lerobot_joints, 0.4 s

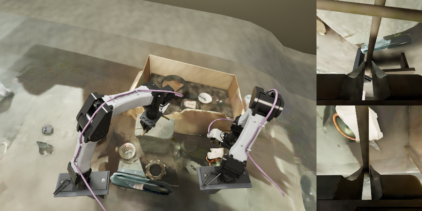R joints -30 127 33 3 -5 -97, 185 -439 98, 3 8 -100, 93 -38 0, 12. L joints -53 121 98 -71 -3 -16, 214 30 327, 0 8 -100, -60 -80 -6, 13. Camera -197 -6 1133, 56 -3 -83, -5 -100 0
{"right_j1.pos": -29.6, "right_j2.pos": 126.7, "right_j3.pos": 33.2, "right_j4.pos": 2.9, "right_j5.pos": -5.0, "right_j6.pos": -97.4, "right_grip.pos": 13, "left_j1.pos": -52.6, "left_j2.pos": 120.6, "left_j3.pos": 97.5, "left_j4.pos": -70.6, "left_j5.pos": -2.9, "left_j6.pos": -15.8, "left_grip.pos": 15}

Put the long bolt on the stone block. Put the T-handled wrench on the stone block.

{"right_j1.pos": -29.6, "right_j2.pos": 126.7, "right_j3.pos": 33.2, "right_j4.pos": 2.9, "right_j5.pos": -5.0, "right_j6.pos": -97.4, "right_grip.pos": 0, "left_j1.pos": -53.9, "left_j2.pos": 126.6, "left_j3.pos": 96.6, "left_j4.pos": -64.3, "left_j5.pos": -3.6, "left_j6.pos": -17.3, "left_grip.pos": 0}
